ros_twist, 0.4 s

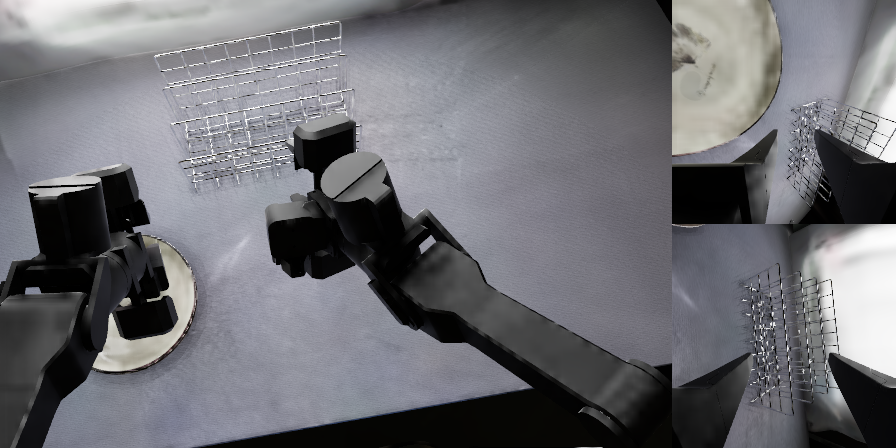R 448 -30 144, 81 35 -48, 54 -11 83, 69. L 430 155 111, 59 -16 -79, 80 0 60, 34. Camera 150 -4 757, 34 -8 -94, -24 -97 0

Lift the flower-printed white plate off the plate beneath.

right_twist: {linear: {x: -0.040, y: 0.027, z: -0.005}, angular: {x: 0.10, y: -0.10, z: 0.04}}
right_gripper: {position: 0.070}
left_twist: {linear: {x: -0.046, y: 0.017, z: -0.014}, angular: {x: 0.02, y: -0.02, z: 0.03}}
left_gripper: {position: 0.035}
